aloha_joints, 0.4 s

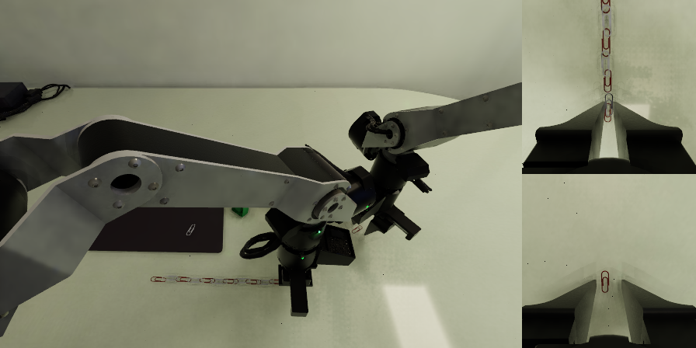R joints 15 111 66 -45 0 -109, 317 -206 19, 0 0 -100, -83 -56 0, 28. L joints -58 124 89 -55 0 32, 210 -51 29, 1 -1 -100, 100 -2 1, 9. Camera 29 3 469, 69 0 -72, 1 -100 1
[-1.018, 2.166, 1.552, -0.951, -0.005, 0.565, 0.10, 0.259, 1.934, 1.147, -0.779, -0.005, -1.897, 0.32]

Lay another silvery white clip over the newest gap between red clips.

[-1.018, 2.190, 1.538, -0.925, -0.004, 0.563, 0.02, 0.267, 1.956, 1.138, -0.749, -0.005, -1.889, 0.32]
